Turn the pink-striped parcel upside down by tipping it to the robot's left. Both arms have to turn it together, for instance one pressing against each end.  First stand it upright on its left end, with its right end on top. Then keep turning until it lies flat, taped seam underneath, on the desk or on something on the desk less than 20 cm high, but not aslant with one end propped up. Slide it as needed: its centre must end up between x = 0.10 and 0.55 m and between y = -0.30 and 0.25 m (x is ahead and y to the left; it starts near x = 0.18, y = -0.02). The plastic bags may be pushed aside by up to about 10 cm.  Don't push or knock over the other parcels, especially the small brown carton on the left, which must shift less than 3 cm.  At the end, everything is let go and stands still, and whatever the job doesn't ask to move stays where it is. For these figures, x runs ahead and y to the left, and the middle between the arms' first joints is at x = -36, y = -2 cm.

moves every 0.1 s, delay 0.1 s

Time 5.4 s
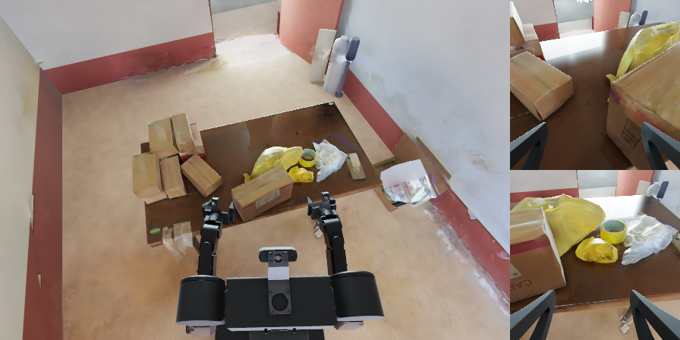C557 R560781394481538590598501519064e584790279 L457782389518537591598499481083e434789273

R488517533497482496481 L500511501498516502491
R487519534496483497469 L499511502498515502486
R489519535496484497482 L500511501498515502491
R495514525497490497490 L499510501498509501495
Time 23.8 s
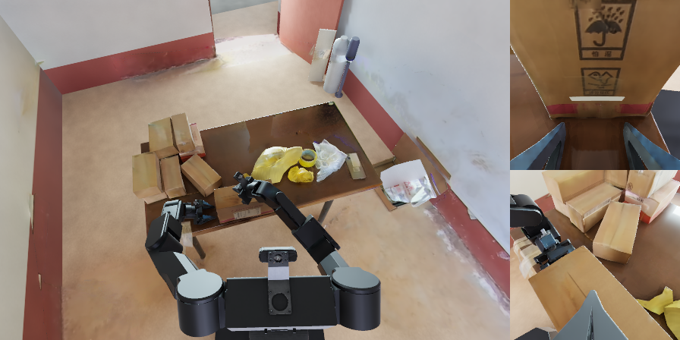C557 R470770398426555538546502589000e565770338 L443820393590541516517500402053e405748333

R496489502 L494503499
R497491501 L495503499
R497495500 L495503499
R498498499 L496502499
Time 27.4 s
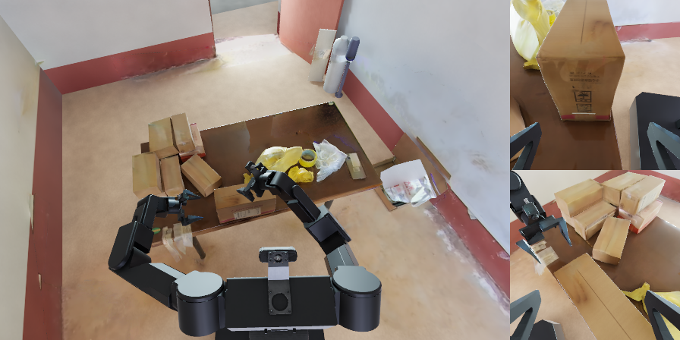C557 R482745393425554538545501589098e575763343 L433790386589543517519500402098e383735315

L502499500
hold
hold
hold
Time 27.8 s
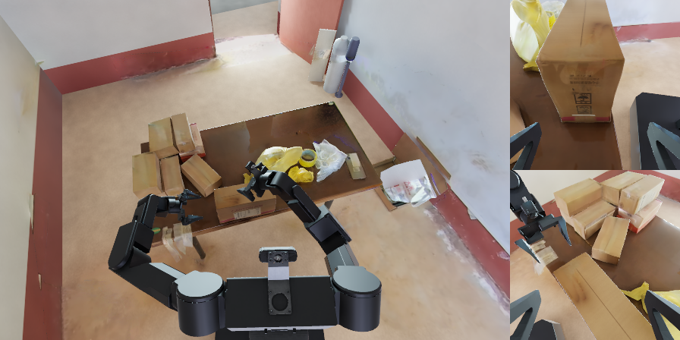C557 R482745393425554538545501589098e576763343 L433789386589543517519500402098e383735315

hold
hold
hold
hold
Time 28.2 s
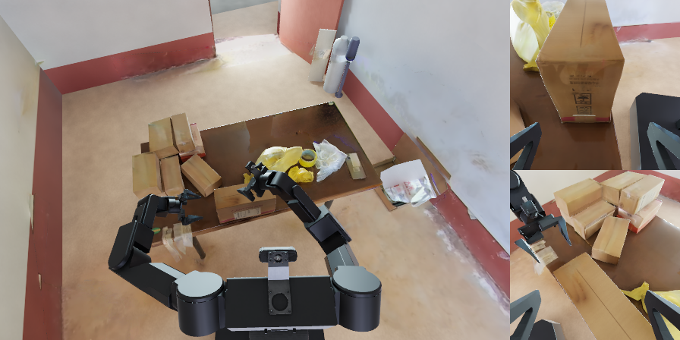C557 R482745393425554538545501589098e576763343 L433789386589543517519500402098e383735315

hold
hold
hold
hold
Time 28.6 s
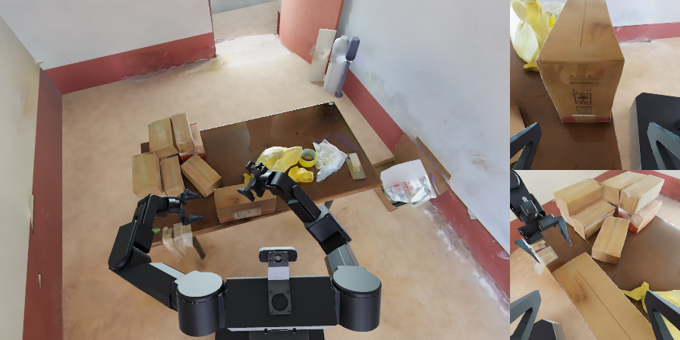C557 R482745393425554538545501589098e576763343 L433789386589542517519500402098e383735315

hold
hold
hold
hold
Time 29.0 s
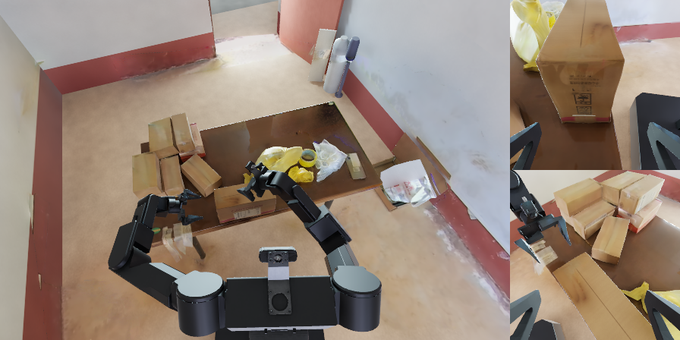C557 R482745393425554538545501589098e576763343 L433789386589542517519500402098e383735315

done
